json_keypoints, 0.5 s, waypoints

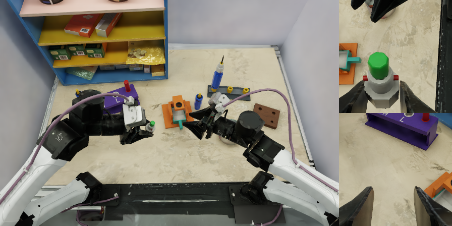R 198 -47 255, 50 86 -7, 86 -51 -8, 37. L 140 79 304, 19 -92 -35, -98 -17 -9, 28. Camera -165 22 949, 49 0 -87, -1 -100 0
{"right": {"points": [137.9, -150.0, 263.6, 173.8, -32.1, 257.2, 222.8, -61.2, 252.6]}, "left": {"points": [116.9, 188.8, 345.8, 116.3, 74.6, 301.6, 163.4, 82.9, 305.9]}}

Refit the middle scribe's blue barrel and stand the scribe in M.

{"right": {"points": [172.4, -166.6, 194.2, 242.9, -66.1, 174.6, 283.5, -116.8, 169.0]}, "left": {"points": [116.8, 188.8, 345.8, 130.2, 77.1, 302.8, 149.8, 80.6, 304.6]}}
